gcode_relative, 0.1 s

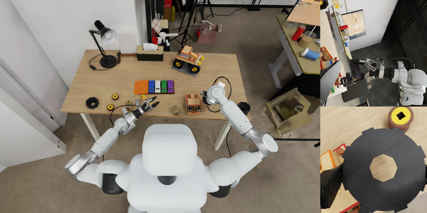R 594 -300 114, 47 -12 -88, -50 -85 -15, 92. L 543 50 174, 51 -82 26, -28 13 95, 100. Camera -171 20 1177, 55 2 -84, 2 -100 -1

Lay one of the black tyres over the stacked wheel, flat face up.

T1 G91 G1 X0.8 Y-15.2 Z-12.3 A-3.7 B0.4 C0.2 S76.6
T2 G91 G1 X0.0 Y0.0 Z0.0 A0.0 B0.0 C0.0 S100.4
